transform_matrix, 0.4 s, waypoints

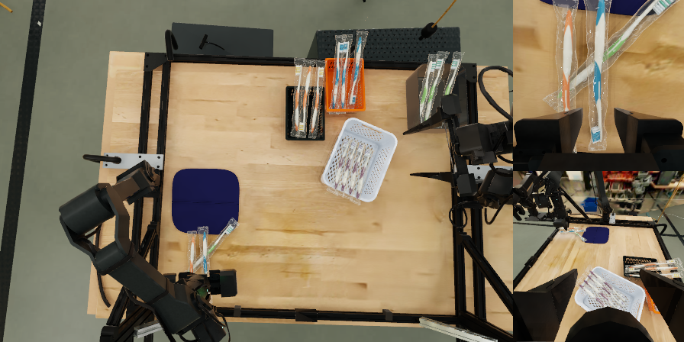R 56 -157 288, -13 84 -52, 99 15 -1, 79. L -256 286 51, 0 0 -100, 10 -99 0, 34. Camera -48 154 873, 10 0 -100, 3 -100 0
right matrix: -0.071 0.988 -0.134 0.056 0.518 0.151 0.842 -0.157 0.853 -0.009 -0.522 0.288; gripper: 0.079
left matrix: 0.995 0.102 0.003 -0.256 0.102 -0.995 -0.002 0.286 0.003 0.002 -1.000 0.051; gripper: 0.034

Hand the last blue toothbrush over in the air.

right matrix: -0.071 0.988 -0.134 0.056 0.518 0.152 0.842 -0.157 0.852 -0.010 -0.523 0.289
left matrix: 0.996 0.091 0.000 -0.257 0.091 -0.996 -0.001 0.286 0.000 0.001 -1.000 0.016; gripper: 0.035
